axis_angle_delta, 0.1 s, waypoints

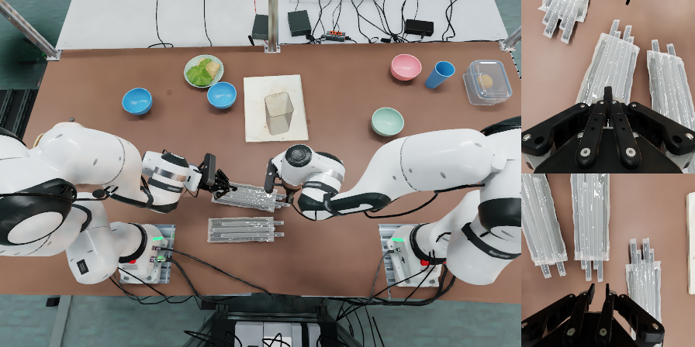R 190 -59 84, -2 -1 -100, 98 -17 -2, 28. L 203 166 82, -10 -76 -64, -97 -7 24, 0. Camera -54 28 1051, 31 3 -95, 0 -100 -3

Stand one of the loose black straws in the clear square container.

right position: -0.8 -0.2 -2.0; rotation: 0.42 -0.68 -0.61 1.3; gripper: 2.8
left position: 0.2 -0.1 -0.6; rotation: -0.98 0.21 -0.06 1.0; gripper: 0.0
